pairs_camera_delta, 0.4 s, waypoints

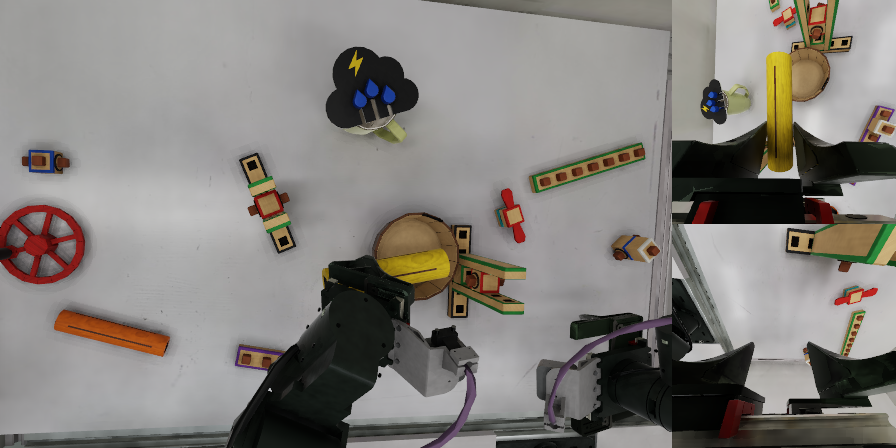R 352 180 612, -30 -7 95, -6 -99 -9, 86. L 45 68 531, 58 -35 74, 2 91 41, 38. Camera 702, 16 5 -98

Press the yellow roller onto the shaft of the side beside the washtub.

R: position x=-27 y=-15 z=-10 rotation rx=-3.4 ry=-17.5 rz=-5.9 | L: position x=+7 y=+12 z=+53 rotation rx=+2.2 ry=+1.6 rz=+8.4 grip=-12
